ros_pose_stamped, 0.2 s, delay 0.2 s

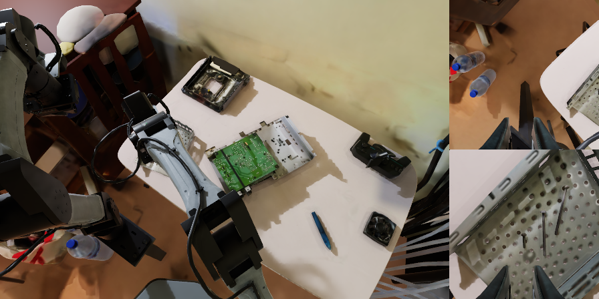R 231 262 61, 18 30 -94, 86 -51 0, 19. L 155 431 211, 13 14 -98, 74 -68 0, 18. Camera 34 -71 789, 36 23 -90, 54 -84 0
right_pose: {position: {x: 0.2312, y: 0.2624, z: 0.0606}, orientation: {x: -0.855, y: -0.487, z: -0.153, w: 0.089}}
right_gripper: {position: 0.0187}
left_pose: {position: {x: 0.1545, y: 0.4311, z: 0.2106}, orientation: {x: -0.912, y: -0.400, z: -0.087, w: 0.037}}
left_gripper: {position: 0.0183}

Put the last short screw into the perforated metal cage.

right_pose: {position: {x: 0.2719, y: 0.2078, z: 0.1040}, orientation: {x: -0.904, y: -0.389, z: -0.152, w: 0.091}}
right_gripper: {position: 0.0192}
left_pose: {position: {x: 0.1546, y: 0.4310, z: 0.2106}, orientation: {x: -0.912, y: -0.400, z: -0.087, w: 0.037}}
left_gripper: {position: 0.0185}
